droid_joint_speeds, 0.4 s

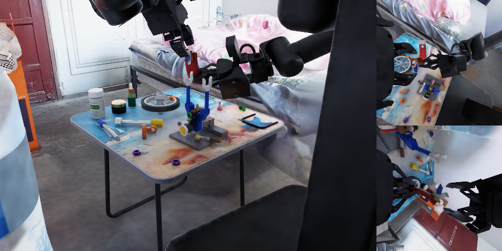R joints -12 -45 61 -96 -9 -6 -18, 448 -75 160, 79 58 -20, 59 -64 50, 7. L joints -55 26 -66 -86 -13 -11 -78, 442 -37 261, -10 -45 -89, -47 81 -36, 55. Camera -349 657 461, 69 -61 -40, -66 -75 0

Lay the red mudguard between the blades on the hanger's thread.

[-0.02, 0.02, 0.00, -0.10, 0.11, 0.27, -0.12, 1.00, 0.17, 0.04, 0.15, -0.10, 0.16, 0.59, 0.08, 0.47]
